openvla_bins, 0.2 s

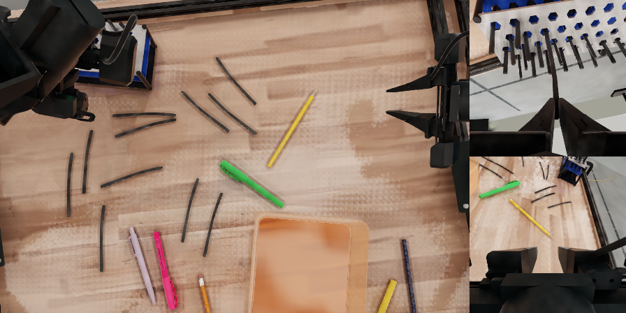R 248 -86 594, -76 -9 64, -9 -97 -24, 29. L -220 -177 532, -2 -55 83, -97 -18 -14, 3. Camera 699, 0 -12 -99

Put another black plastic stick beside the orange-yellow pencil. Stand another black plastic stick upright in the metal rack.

128 128 128 128 128 128 95 128 129 139 128 128 128 0
